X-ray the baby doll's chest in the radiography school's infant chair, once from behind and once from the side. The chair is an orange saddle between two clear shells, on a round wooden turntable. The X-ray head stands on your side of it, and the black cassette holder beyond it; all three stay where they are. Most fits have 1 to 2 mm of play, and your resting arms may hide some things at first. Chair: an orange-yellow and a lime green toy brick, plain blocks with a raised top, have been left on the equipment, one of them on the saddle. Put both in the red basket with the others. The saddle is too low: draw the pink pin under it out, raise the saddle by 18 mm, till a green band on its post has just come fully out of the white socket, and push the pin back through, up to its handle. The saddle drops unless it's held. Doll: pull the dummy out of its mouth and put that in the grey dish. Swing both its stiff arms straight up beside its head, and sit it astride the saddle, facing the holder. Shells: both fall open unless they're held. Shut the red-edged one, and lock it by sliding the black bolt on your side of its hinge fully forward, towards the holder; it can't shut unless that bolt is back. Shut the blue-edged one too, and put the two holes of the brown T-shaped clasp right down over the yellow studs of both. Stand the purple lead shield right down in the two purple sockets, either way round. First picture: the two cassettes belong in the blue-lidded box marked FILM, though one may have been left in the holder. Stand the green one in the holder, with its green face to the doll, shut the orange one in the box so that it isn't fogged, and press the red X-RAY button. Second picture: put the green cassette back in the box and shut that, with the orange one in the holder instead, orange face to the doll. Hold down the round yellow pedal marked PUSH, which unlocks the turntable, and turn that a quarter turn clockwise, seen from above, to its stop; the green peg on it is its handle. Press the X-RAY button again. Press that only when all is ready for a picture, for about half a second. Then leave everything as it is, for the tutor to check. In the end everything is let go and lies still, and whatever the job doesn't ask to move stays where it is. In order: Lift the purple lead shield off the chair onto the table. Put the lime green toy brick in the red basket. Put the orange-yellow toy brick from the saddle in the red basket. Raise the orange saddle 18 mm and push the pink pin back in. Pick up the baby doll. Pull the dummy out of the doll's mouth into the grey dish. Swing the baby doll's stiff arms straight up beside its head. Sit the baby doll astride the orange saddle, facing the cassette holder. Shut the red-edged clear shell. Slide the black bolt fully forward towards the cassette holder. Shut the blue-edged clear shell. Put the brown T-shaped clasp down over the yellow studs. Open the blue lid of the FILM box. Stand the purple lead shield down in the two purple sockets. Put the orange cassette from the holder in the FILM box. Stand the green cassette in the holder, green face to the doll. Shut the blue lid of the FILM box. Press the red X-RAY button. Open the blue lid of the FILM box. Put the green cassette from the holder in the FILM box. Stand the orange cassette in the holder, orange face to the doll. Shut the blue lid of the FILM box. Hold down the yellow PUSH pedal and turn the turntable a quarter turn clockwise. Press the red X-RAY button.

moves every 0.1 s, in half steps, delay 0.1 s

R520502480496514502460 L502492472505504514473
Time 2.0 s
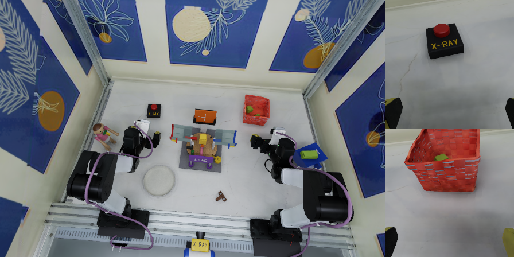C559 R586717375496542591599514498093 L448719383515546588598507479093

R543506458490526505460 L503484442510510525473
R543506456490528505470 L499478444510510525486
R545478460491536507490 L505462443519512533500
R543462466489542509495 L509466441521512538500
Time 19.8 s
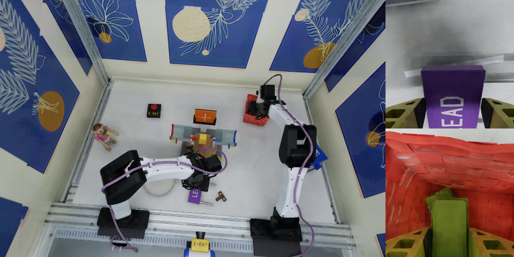C559 R583727419500583556599509487031 L507731318509600503597492479050

L486528495495496512490
L488522495495496510490
L492512497497498506490
L494504498
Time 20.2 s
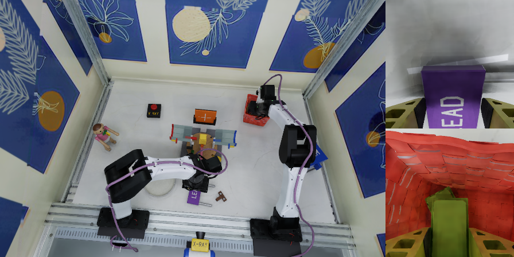C559 R583727419500583556599509487031 L506734317506600502598495480050

L494504498
L494504498
L494502498
L496502496
L496502498
L496500498
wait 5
R500500500500500500514 L498500498500500502517
R500500500500500500512 L498500498500500502517
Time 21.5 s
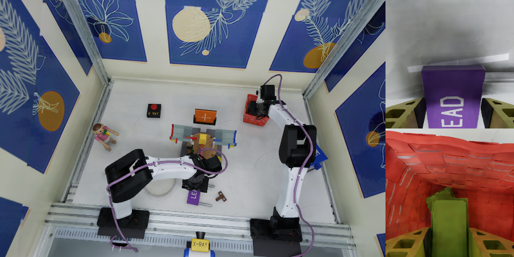C559 R583727419500583556599509487032 L506734317505600501598496481050

R500500500500500500508 L500500500500500500514
L508494503
L512492505503500494500
L510494505503500494500
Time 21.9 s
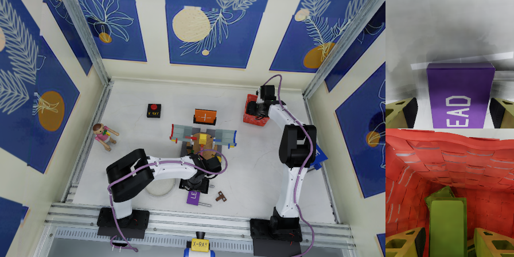C559 R583727419500583556599509487042 L504735316502600499598498481065

L510494505503500494500
L510494505503500494500
R499466488492500499500 L502472500502500498500
R500436472486500499500 L492450495498500504500
R500394478494500498500 L500428500500500500500
R499360488508500499500 L508414503503500494500
R484358473508492497500 L509432515513502493500
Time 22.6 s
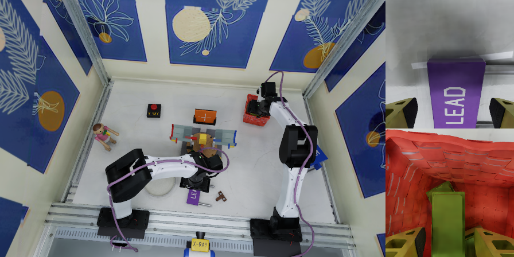C559 R583724417500586552599508486042 L505732317501600499598499481065

R467366461506482496500 L504456524522504496500
R454384452502476494500 L501474534530506502500
R439406441498472494500 L501480538536506501500
R434418433496470494500 L509480535542508499500
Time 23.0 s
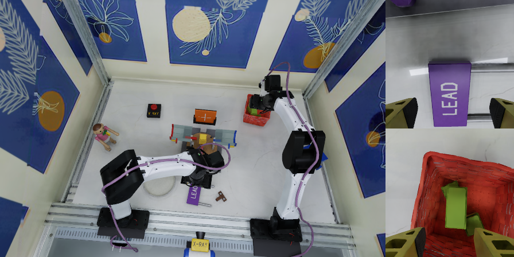C559 R580708413499585553600506493042 L506725320504600507598497481065

R434422427496468494500 L515478535546508494500
R453438440496476496500 L510482527536506495500
R453446436494474497500 L504486530536504495500
R450458430492470495500 L505486532540502495500
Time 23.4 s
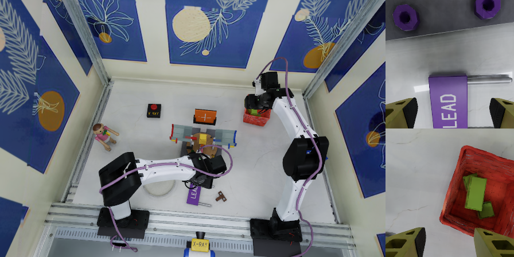C559 R571698406494585553600503506042 L508723323505598521597500477065

R439456419489466493500 L507486532544504492500
R448460432492472497500 L508482525536502493500
R446456432494470497500 L510480529539500491460
R446456430492468495500 L511478533543500490460
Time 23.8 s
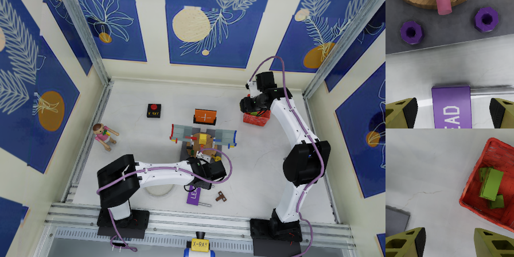C559 R564694398490587549598500520042 L508724325506594534597503475056

R444456428492468495500 L507480532545500490479
R434452425492462495500 L509476535549498488500
R432444425494458495500 L513472539553496486500
R443440437498464496500 L513472537549496486500
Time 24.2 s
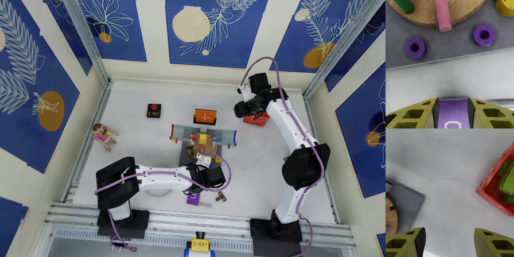C559 R557693391487589543594498533042 L509724328508588547596506474026

R438442435498462498500 L513470539553492484500
R436444431498458498500 L513468541557490481500
R449450442498466498500 L511470533549492484500
R443456440498460498500 L511472533551490482500
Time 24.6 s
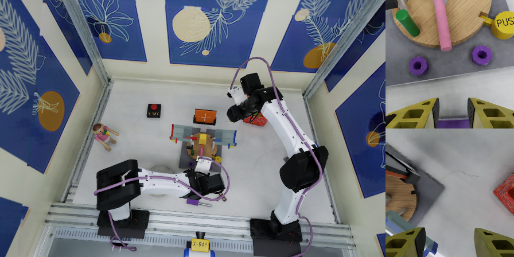C559 R547689384482591537586496551042 L510724331511577563597507475026

R441462437496456498500 L509476535555488481500
R432472433496450496500 L505486534557486481500
R428480432494446497500 L505494532555484483500
R431496437494444497500 L504496528549484484500
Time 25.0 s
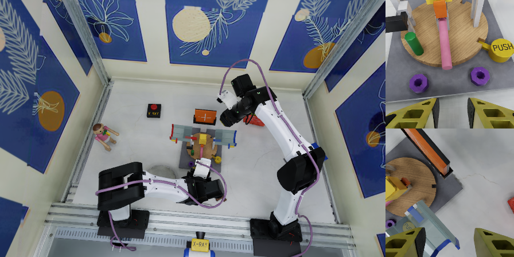C559 R537687376477592531571495570042 L511722335513559579598504480026

R437508443492444497500 L504492524547484484500
R440526451490444497500 L500488520541486485500
R440540457490444495500 L495490516537486487500
R443550465490444497500 L491492515531488491500
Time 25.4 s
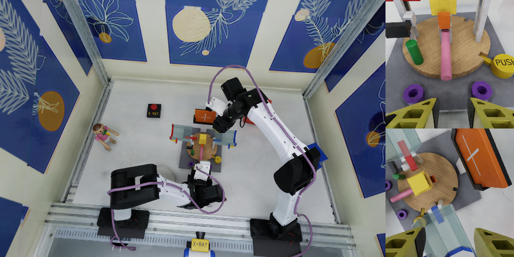C559 R528689370472593523550494586042 L512724338512544589599501486026

R449548470490450497500 L491494511526490496500
R458542475490456499500 L489494507522492498500
R464536481492464501500 L488494503518494501500
R469528485494470502500 L486496501516496503500
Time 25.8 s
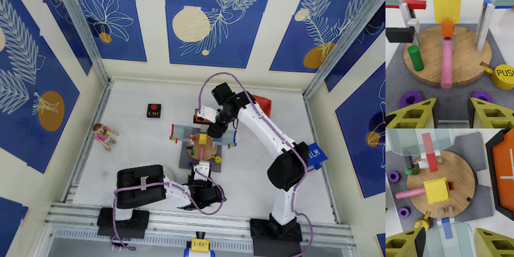C559 R522697367471595513529496596042 L512724340511537592599498489026

R471520488496476504500 L486498499514496503500
R473518490496478504500 L486498499512496505500
R475520490494482502500 L488500499510496505500
R475522490494482502500 L490500499508496503500
